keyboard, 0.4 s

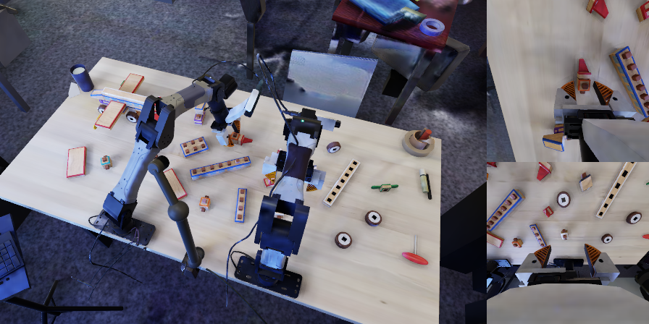R 145 863 468, 0 100 0, 96 0 -29, 96. L -40 1013 757, 33 94 -12, -34 0 -94, 58. Camera 1037, 0 85 53, 100 0 0

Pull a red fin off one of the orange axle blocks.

L> f1 x43
